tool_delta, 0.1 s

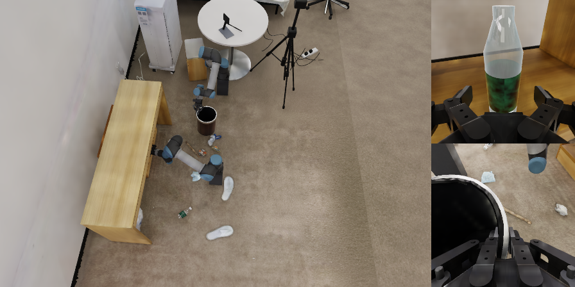R -199 2762 1777, -12 71 -69, -96 10 27, 11. L -756 2925 1411, -86 34 38, 40 0 92, 85. Camera 3136, 0 89 45, 100 0 0

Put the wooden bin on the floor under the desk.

R494558506493503511489 L500500500500500500501
